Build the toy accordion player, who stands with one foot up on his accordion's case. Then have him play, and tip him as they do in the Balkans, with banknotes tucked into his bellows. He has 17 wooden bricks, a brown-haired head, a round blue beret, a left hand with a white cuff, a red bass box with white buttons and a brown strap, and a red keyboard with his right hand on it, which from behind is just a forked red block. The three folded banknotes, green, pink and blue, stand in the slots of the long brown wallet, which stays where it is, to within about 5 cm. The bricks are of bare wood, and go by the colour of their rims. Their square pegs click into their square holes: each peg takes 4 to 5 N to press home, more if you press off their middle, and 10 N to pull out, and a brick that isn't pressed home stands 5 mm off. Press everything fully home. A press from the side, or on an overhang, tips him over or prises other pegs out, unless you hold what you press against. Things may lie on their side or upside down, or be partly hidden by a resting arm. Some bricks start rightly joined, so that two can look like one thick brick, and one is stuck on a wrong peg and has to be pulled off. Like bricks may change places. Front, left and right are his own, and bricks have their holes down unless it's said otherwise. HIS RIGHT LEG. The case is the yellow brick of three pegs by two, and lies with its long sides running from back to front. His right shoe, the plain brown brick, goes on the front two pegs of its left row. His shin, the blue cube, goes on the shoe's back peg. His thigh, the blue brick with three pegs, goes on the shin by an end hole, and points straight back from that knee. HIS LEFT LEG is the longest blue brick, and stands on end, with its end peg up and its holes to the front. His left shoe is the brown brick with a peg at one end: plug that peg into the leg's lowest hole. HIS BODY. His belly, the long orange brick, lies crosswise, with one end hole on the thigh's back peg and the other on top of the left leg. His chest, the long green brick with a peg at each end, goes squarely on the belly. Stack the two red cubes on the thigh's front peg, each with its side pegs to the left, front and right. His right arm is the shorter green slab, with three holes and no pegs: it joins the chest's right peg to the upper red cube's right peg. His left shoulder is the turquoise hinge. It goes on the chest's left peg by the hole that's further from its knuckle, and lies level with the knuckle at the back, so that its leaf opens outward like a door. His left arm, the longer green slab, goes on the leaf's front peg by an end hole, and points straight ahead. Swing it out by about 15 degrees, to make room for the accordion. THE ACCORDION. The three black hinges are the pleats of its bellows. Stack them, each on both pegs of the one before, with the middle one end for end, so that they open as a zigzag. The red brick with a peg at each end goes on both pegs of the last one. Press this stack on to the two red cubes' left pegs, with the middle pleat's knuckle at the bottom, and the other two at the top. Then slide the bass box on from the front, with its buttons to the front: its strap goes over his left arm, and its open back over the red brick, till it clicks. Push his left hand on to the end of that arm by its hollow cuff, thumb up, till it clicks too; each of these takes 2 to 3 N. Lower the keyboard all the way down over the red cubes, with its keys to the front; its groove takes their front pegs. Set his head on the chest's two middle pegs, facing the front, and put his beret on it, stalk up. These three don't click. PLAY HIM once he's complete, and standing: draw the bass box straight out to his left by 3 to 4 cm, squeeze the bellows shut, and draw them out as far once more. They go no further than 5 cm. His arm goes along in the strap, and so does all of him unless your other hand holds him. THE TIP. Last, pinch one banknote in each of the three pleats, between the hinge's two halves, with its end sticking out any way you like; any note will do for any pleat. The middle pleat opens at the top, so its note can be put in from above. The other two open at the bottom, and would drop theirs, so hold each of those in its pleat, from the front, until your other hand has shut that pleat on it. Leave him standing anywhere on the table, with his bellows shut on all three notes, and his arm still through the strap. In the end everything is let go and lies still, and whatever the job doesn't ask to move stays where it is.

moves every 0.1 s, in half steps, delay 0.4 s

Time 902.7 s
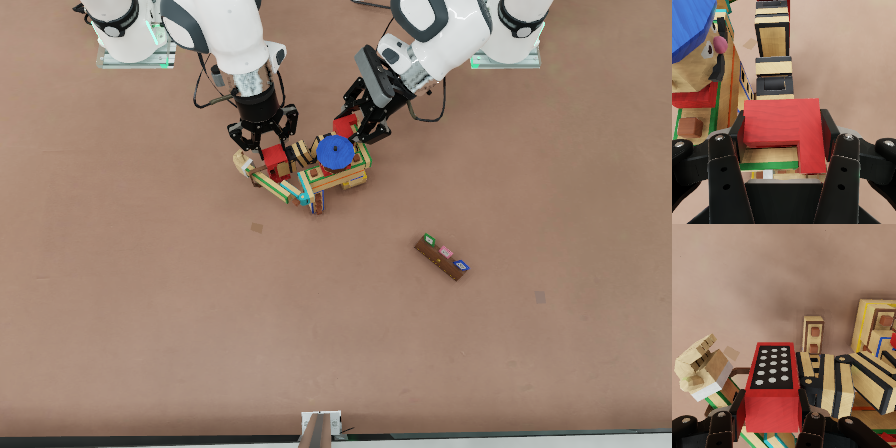C571 R473713359511596476593499536045e387600450 L508716373433570476468501595057e605599453

R553508511 L482488498
R553508511 L482488498
R553508511 L482488498
R552508510 L482488498
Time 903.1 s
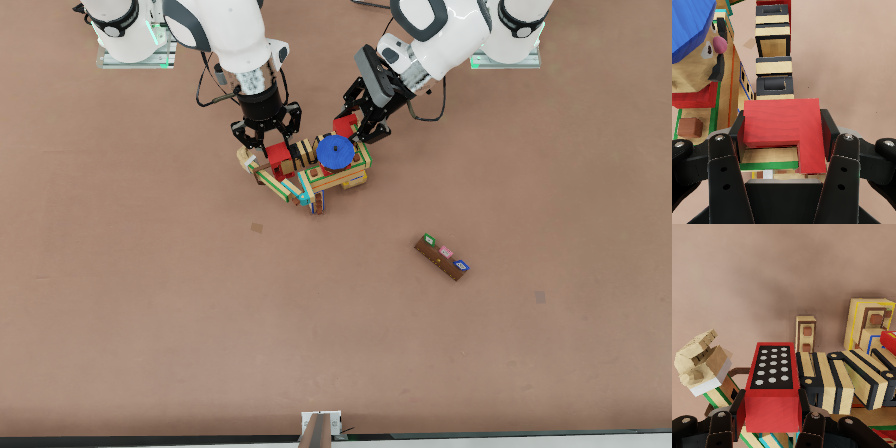C571 R475713360512596476593497535045e387600450 L508716373433570476468501595057e605599453

R552508510 L483488496
R546506507 L485490495
R542502505 L485490495
R538498503 L485490495
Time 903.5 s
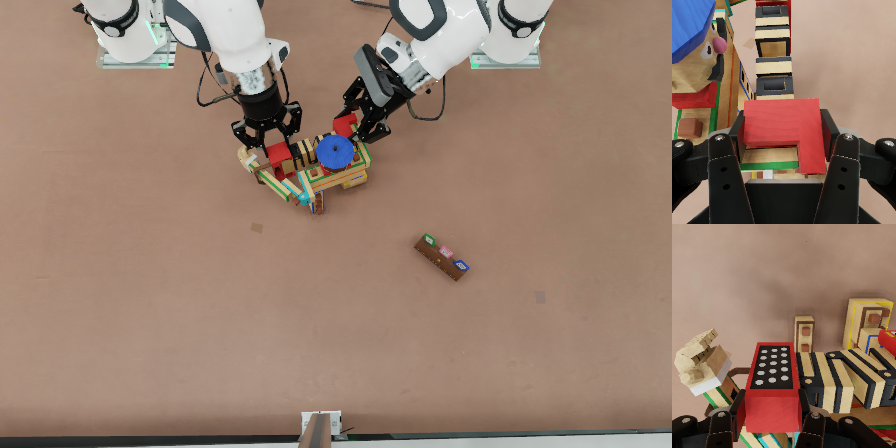C571 R476713361513597477594496535045e387600450 L507716373433571476467502594057e605599453

R535496503 L485490495
R531492502 L485490495
R530492503 L483490496
R530492503 L483490496
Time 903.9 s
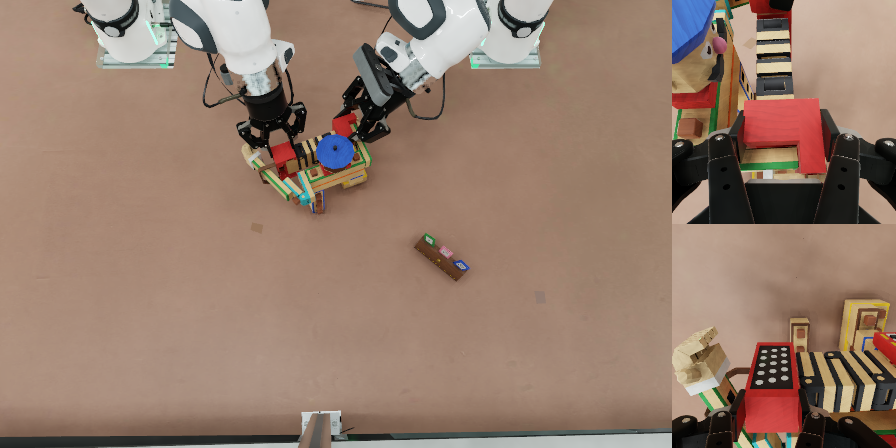C571 R478715361512597478593496535045e389601449 L507716374434571476467501594057e605599453

R509496498499500499490 L494496497
R492498494499500501490 L503502497500502500490
R481500491498500504490 L510504499
R475500487 L510504499
R468500486 L510504499
R464500484497500506490 L510504499
R458500481497500506490 L510504499
R456500481497500506490 L510504499
R451498479497500506490 L510504499
R454498482496500504490 L510504499
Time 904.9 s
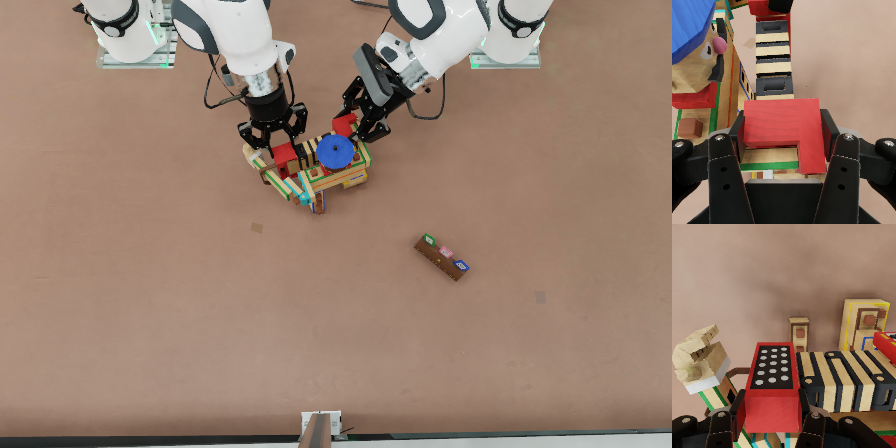C571 R477714361512597478593497536045e389601449 L507716374434571475467501594057e605599453

R453498484496500504490 L508504500
R453496484494500505490 L508504500
R454496485494500505490 L507504502
R458494487496500504490 L507504502
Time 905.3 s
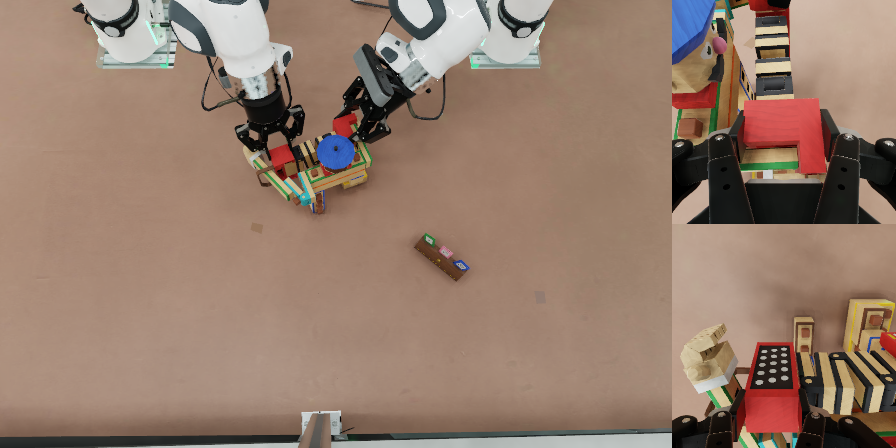C571 R476715359512597477593497536045e389601449 L508716373434571475467501594057e605599453

R462494488 L507504502
R464496490 L506502500
R465496491 L506502500
R465496491 L506502500
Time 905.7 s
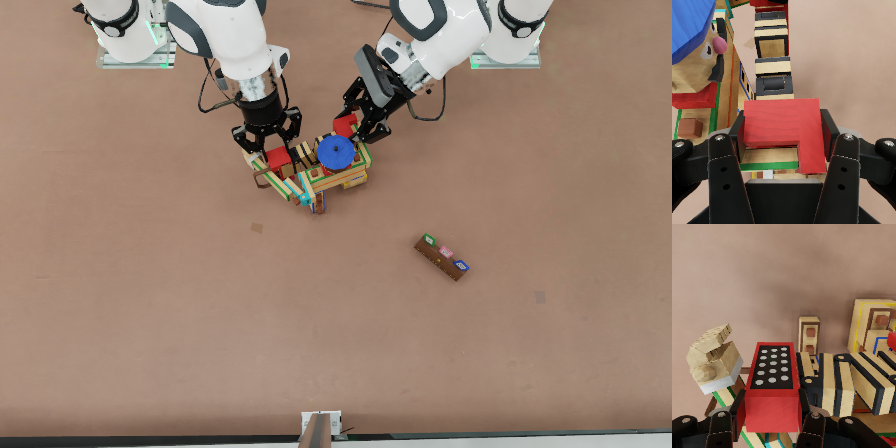C571 R474715359511597477593498536045e389601449 L508716373433570476467501594057e605599453

R465496491 L506502500
R465496491 L506502500
R465496491 L506502500
R468496491 L504502502
R475496496 L504502502
R486498499 L504502502
R491502502 L504502502
R494504503 L504502502
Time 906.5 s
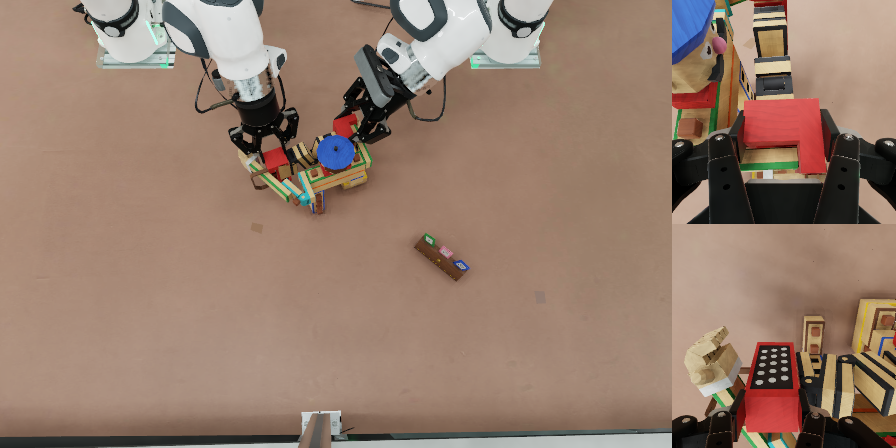C571 R472714358510597476593499536045e388600449 L508716373433570476468501595057e605599453

R496504504 L504502502
R496504504 L504502502
R496504504 L504502502
R496504504 L504502502
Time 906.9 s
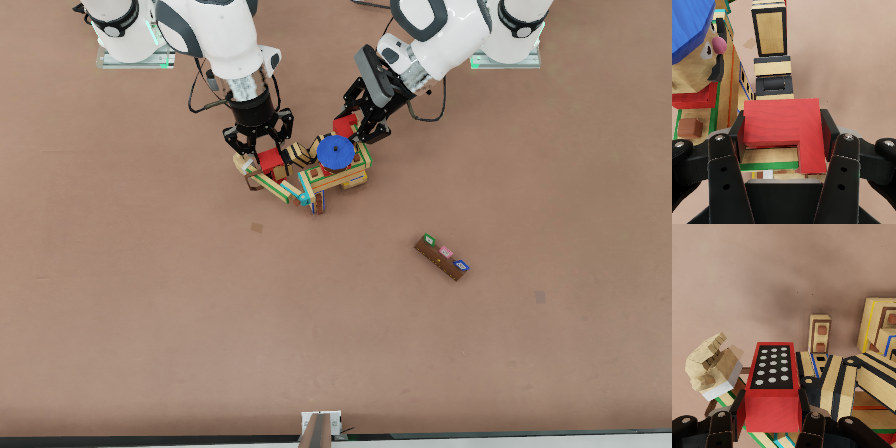C571 R470714357510596475593499537045e386600449 L508716373433570476468501595057e605599453

R496504504 L504502502
R496504504 L504502502
R497504503 L504502502
R497502503 L504502502
L504502502
L504502502
L504502502500498500516
L504502502500498500516
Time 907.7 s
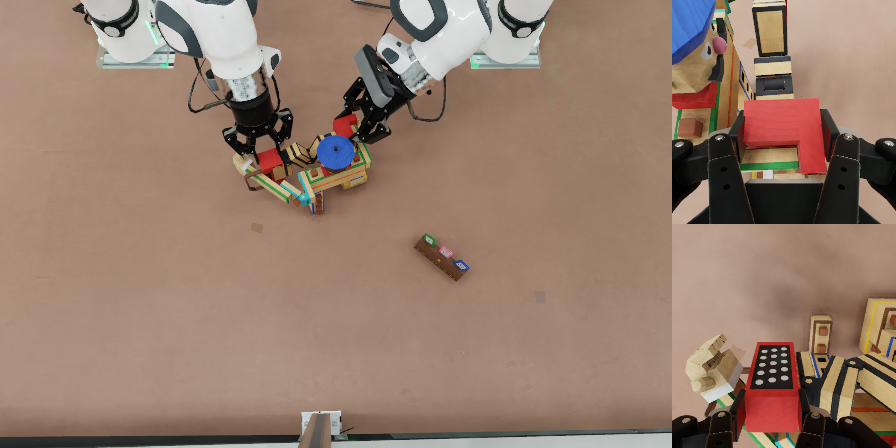C571 R470714357510596475593500536045e386600449 L508716373433570476468501595057e605599453

L504502502500498500516
L503502500500498500512
R503500506 L502494493
R503500506 L502494490
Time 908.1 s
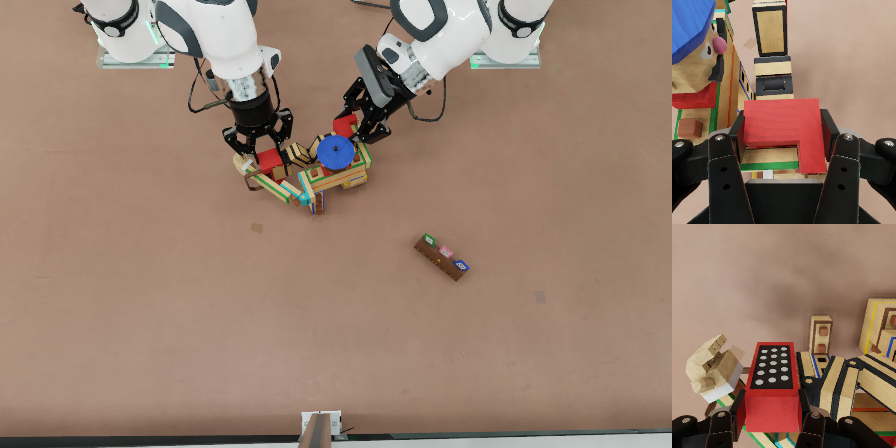C571 R470714357510596475593500536045e386600449 L508717373433570476468501595060e605599453

R503500506 L500494492
R503500506 L500494492
R503500506 L500494492
R503500506 L500494492
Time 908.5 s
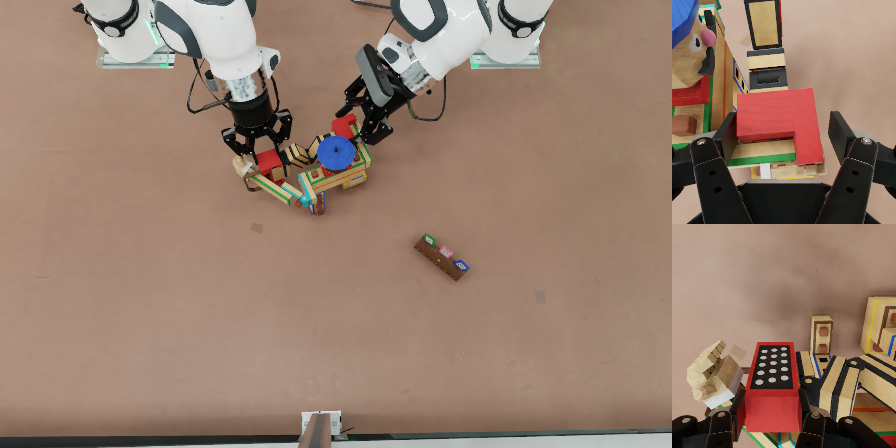C571 R470714357510596475593500536045e386600449 L508717374433571477469502595072e606599454

R503500506 L500494492
R503500506 L516480497
R503500506 L531464502
R503500506 L561444499500500497500
R503500503 L588430496500506494500
R504500502 L596442478502516493500
R504500502 L592458462500524492500
L580478452500526492500
L564498437501528489500
L552510429501532486500
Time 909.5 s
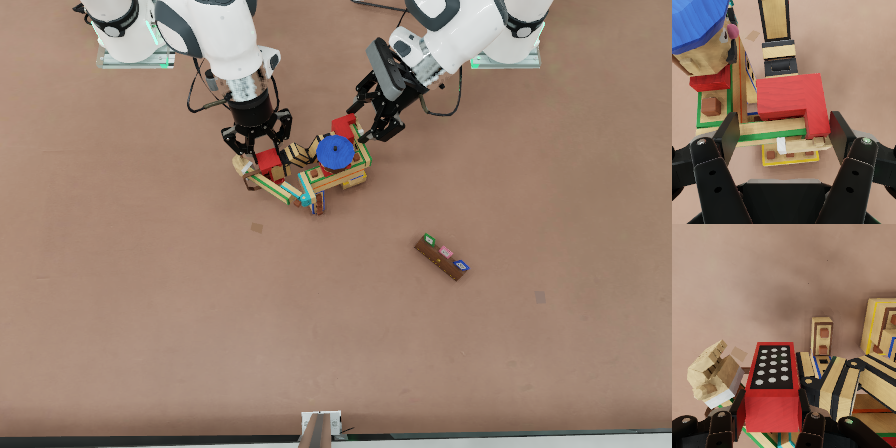C571 R469714357509596475593500536045e386600449 L518711373435573479473504596072e612597459

L536512427499528487500
L530516411499530487500
L529524401498532486500
L523528401498532486500
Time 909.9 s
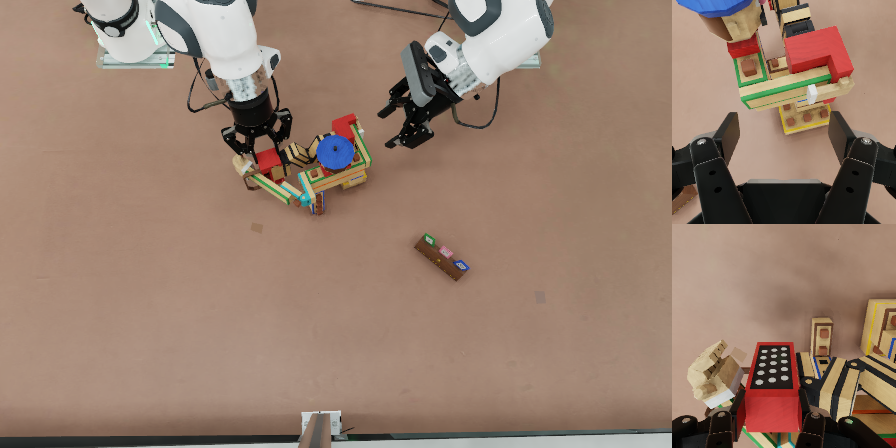C571 R469714357509597476593500536045e386600450 L532709368437577489490506599072e618595461

L529532392497534484460
L532534390497536484460
L529532395495534486460
L534532391495534486474
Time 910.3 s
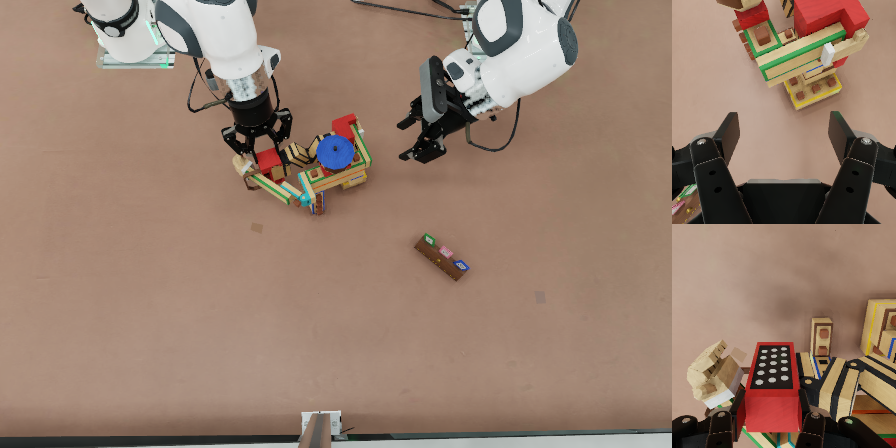C571 R469714358509597476593500536045e386600450 L539711360442581498506507600072e617596455

L537534391495536483489
L533530397497534484500
L538532393497534484500
L541534390495536483500
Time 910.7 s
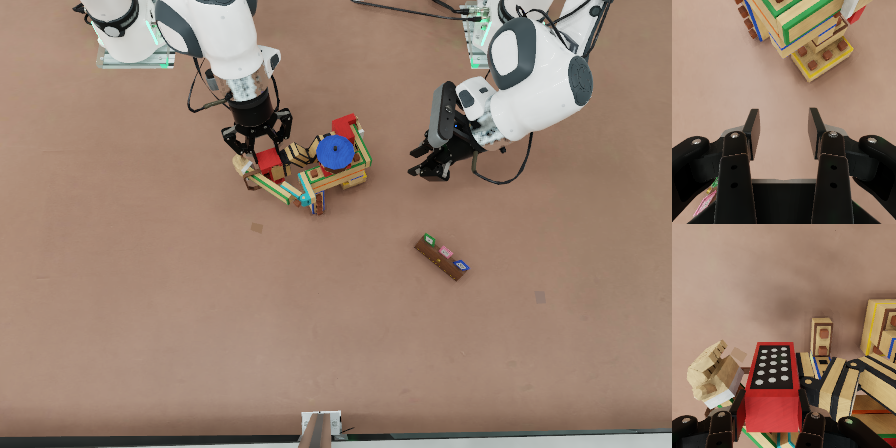C571 R469714358509597476593500536045e386600450 L546714350448585506523507597032e615599445

L539534394495534486500
L541540393495536483500
L542546392495538483500
L538546398495534483500
